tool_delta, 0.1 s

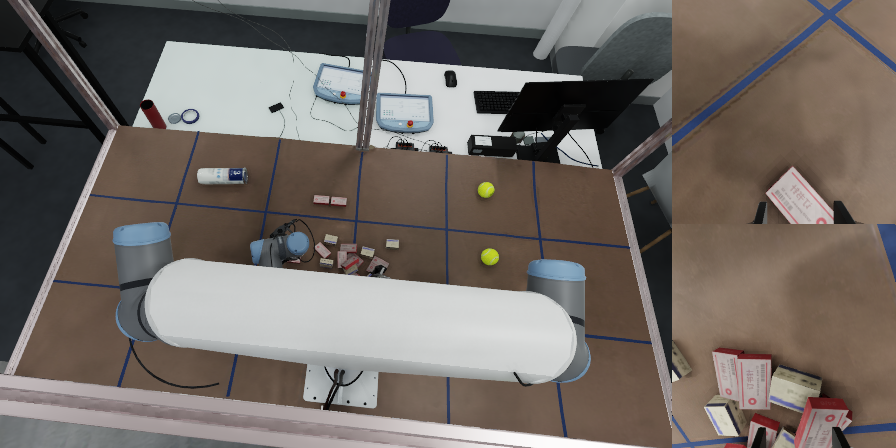R 146 1495 466, -17 90 40, -49 28 -83, 57. L -166 1519 578, -18 96 22, 75 -1 66, 56. Camera 1573, 1 90 43, 100 -1 0

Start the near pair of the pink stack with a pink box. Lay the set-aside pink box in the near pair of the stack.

R497530487512506521501 L509498492509472452501
